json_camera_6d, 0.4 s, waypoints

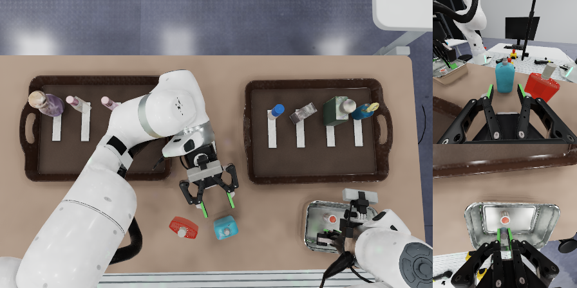R 297 235 799, -3 10 99, 99 10 2, 21. L 6 161 770, 31 93 18, -94 33 -5, 65. Camera 854, 3 -10 -99
{"right": {"position": [0.297, 0.235, 0.799], "rotation": [0.095, -0.991, 0.098, 0.995, 0.098, 0.022], "gripper": 0.021}, "left": {"position": [0.006, 0.161, 0.770], "rotation": [0.103, 0.151, -0.983, -0.944, 0.327, -0.049], "gripper": 0.065}}

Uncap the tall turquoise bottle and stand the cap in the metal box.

{"right": {"position": [0.301, 0.234, 0.805], "rotation": [0.094, -0.991, 0.096, 0.995, 0.096, 0.015], "gripper": 0.000}, "left": {"position": [0.006, 0.161, 0.770], "rotation": [0.103, 0.151, -0.983, -0.944, 0.327, -0.048], "gripper": 0.064}}
